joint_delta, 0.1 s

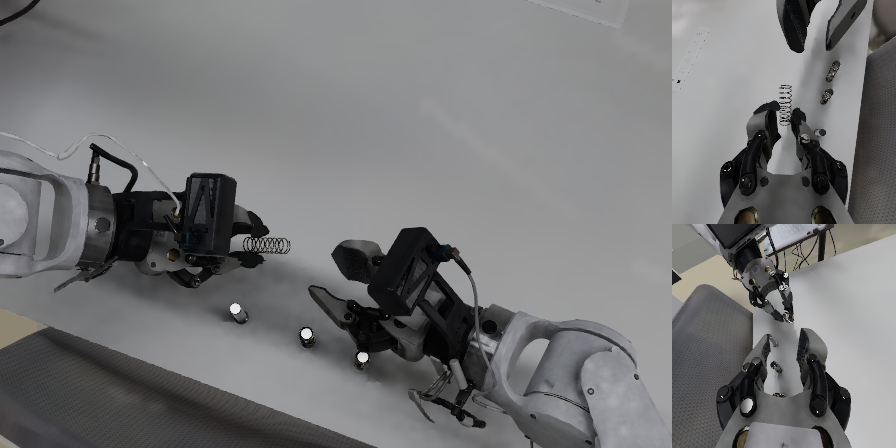R joints -59 -57 43 -90 -40 -42 19, 386 35 153, 13 97 -22, 96 -18 -22, 38. L joints 37 -30 -9 -100 53 -22 2, 397 121 118, 31 -78 -54, -95 -26 -17, 15. Camera 237 -25 926, 25 9 -96, 34 -94 0

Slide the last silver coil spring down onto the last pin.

R500500502500501500503501 L500492501505520495523485
